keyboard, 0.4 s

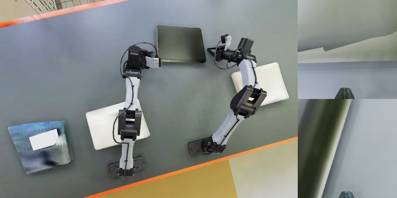R 446 1085 295, -70 59 40, 71 56 43, 0. L 112 1080 267, 59 59 55, 13 60 -79, 0. Camera 1106, 9 100 1, 100 -9 0

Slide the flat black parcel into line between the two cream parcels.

R> a5 f2 s1 L> d5 f1
